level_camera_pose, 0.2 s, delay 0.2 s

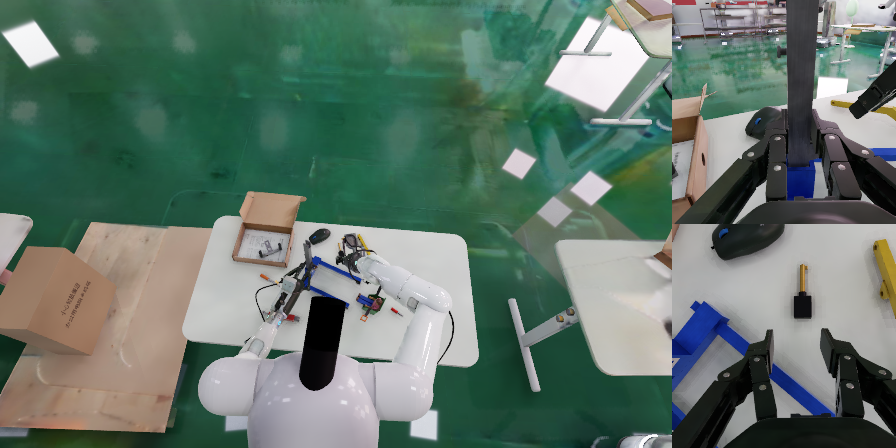R 54 1407 698, -22 82 52, 97 11 22, 43. L -94 1366 648, 44 4 90, 90 0 -44, 20. Camera 1495, 1 85 52, 100 -1 0
R514852425478582552597511522043 L476841412544504590590500456020

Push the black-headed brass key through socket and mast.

R512862429486580559597501523042 L476842412544505590590500456008
